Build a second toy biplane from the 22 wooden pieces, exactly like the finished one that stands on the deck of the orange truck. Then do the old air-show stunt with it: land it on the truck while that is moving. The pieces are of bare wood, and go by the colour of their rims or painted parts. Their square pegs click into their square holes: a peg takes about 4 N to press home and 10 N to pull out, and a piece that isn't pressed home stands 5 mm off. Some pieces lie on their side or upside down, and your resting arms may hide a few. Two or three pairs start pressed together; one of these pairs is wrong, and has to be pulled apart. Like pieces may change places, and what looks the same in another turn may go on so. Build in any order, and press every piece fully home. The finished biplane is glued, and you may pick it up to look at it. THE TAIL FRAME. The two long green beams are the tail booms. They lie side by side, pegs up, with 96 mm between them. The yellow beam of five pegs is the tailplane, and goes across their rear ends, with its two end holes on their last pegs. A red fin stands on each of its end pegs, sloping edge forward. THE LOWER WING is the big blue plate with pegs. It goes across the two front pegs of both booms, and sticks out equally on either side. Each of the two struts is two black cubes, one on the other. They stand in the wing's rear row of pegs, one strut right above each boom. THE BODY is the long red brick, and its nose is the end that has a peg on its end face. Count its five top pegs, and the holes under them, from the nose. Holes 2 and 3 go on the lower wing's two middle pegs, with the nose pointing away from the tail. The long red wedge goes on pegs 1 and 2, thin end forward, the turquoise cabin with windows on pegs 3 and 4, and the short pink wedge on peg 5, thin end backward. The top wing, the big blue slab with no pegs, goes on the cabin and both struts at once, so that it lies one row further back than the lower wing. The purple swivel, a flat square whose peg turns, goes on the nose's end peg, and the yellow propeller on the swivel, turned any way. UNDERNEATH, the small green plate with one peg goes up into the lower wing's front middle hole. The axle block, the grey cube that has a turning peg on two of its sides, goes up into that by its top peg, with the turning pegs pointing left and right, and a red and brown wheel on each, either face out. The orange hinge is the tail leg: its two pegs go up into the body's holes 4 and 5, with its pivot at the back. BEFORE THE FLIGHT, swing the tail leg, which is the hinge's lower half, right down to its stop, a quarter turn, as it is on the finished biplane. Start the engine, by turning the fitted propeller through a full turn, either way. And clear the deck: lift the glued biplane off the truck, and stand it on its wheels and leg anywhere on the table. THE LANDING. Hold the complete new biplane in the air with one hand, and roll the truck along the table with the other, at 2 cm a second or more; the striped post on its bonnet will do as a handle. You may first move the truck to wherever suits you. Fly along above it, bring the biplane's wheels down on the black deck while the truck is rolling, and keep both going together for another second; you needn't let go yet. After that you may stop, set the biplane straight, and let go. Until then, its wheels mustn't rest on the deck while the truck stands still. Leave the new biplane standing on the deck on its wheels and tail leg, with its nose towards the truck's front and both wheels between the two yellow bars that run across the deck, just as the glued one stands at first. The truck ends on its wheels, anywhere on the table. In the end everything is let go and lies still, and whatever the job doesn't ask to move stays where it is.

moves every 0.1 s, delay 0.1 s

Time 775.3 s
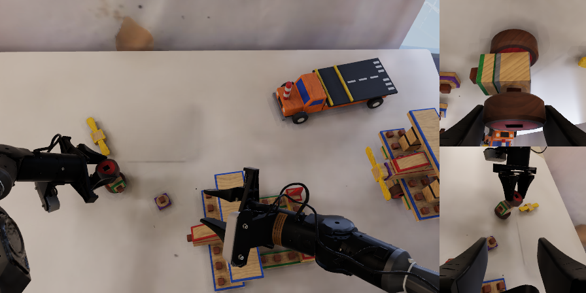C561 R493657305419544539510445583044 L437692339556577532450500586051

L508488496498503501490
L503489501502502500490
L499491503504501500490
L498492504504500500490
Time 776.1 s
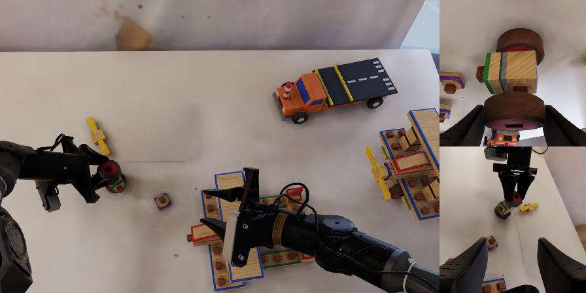C561 R493657305419544539510445583044 L438692339555578530451501587051

L500493502
L500493502
L500493502
L500493501
L501494501
L501495501
L501497501
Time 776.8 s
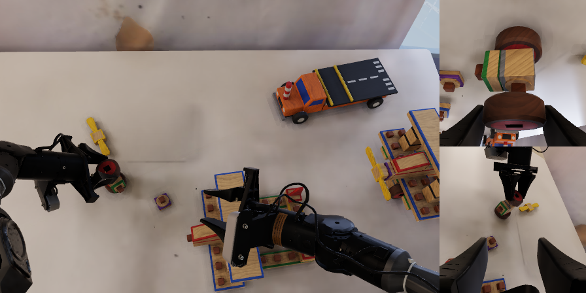C561 R493657305419544539510445583044 L438691339555578531450500587051

L501498500
hold
hold
hold
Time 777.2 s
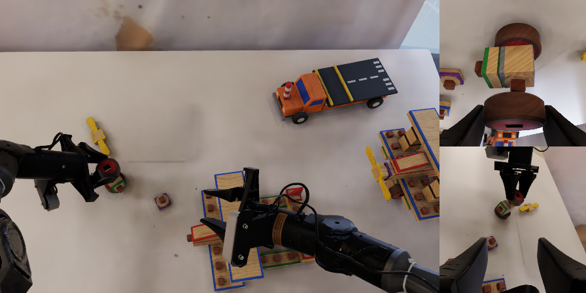C561 R493657305419544539510445583044 L438690339555577531451500587051

hold
L499501500501504500490
L498502500501508499490
L498503501501507499490
L497507500500504500490
L498508499
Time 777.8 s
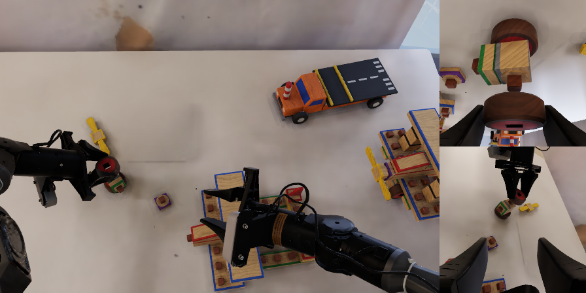C561 R493657305419544539510445583044 L438689340557576530456498590051

L498507499
L498507499
L498506499
L498506499
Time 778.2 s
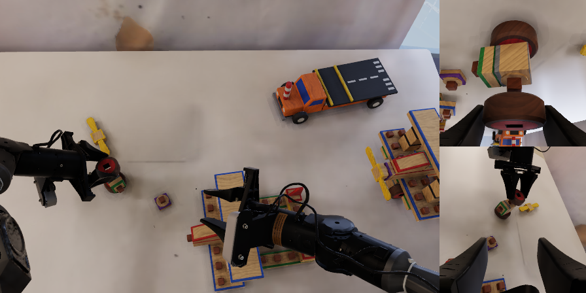C561 R493657305419544539510445583044 L438690340558576529457498590051

L498505499
L498505499
L499504499
L499504499
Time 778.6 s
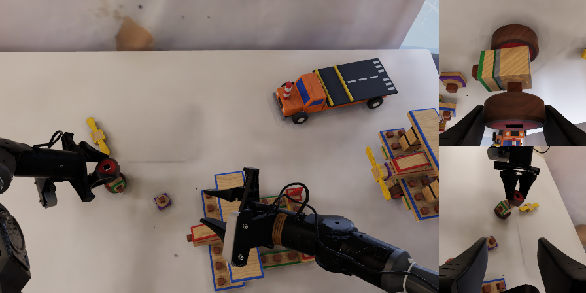C561 R493657305419544539510445583044 L438691340558576529457499590051

L499504499
L500505500
L501505500
L501506500
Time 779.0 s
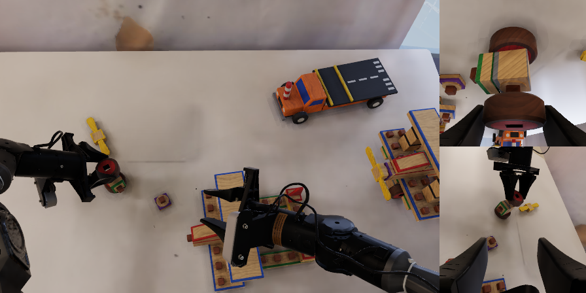C561 R493657305419544539510445583044 L438692340558576529457498590051

L501506500
L502505500
L502505500
L502505499
